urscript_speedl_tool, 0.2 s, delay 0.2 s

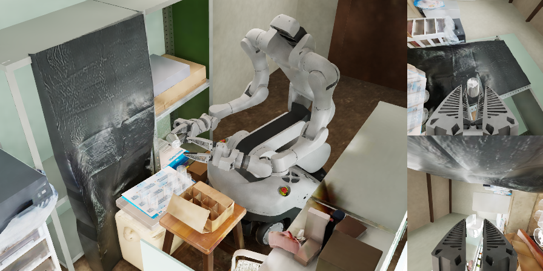R -136 1046 1505, -47 -27 -84, -22 96 -18, 51. L -66 1047 1445, -96 -17 20, 21 -96 19, 63. Camera 1272, 0 56 83, 100 0 0

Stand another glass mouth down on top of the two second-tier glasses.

speedl(in_tool([-0.002, -0.004, 0.000, 0.00, 0.00, 0.00]), a=5) # right
rq_move(174) # right
speedl(in_tool([0.002, -0.004, 0.061, 0.00, 0.00, 0.00]), a=5) # left
rq_move(121) # left
